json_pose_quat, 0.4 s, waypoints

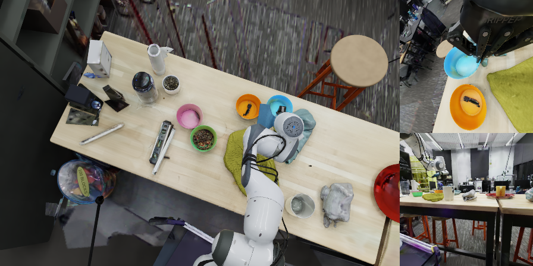R 674 77 101, 33 9 -94, -90 -26 -34, 5. Camera 178 199 1472, 21 11 -97, 46 -89 0
{"arm": {"position": [0.674, 0.077, 0.101], "rotation": [0.138, -0.786, 0.592, -0.108], "gripper": 0.005}}

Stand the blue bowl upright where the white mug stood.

{"arm": {"position": [0.612, 0.151, 0.116], "rotation": [0.149, -0.884, 0.437, -0.072], "gripper": 0.000}}
